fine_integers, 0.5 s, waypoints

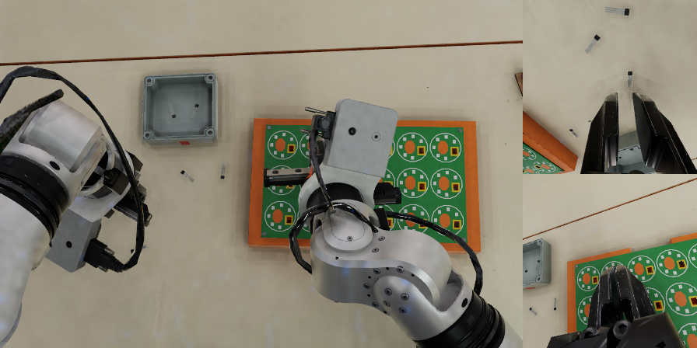R 362 -19 61, 76 8 -65, 7 -100 -5, 1. L 318 181 26, 0 -3 -100, 49 87 -2, 14. Camera 163 -12 690, 26 9 -96, 1 -100 -8
36208,-1860,6054,-27906,-629,-12821,127,31827,18148,2555,7958,30289,-389,1366

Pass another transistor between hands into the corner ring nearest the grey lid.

36408,-1857,5454,-28238,-486,-13148,0,31721,18781,2469,7887,30412,-138,1468
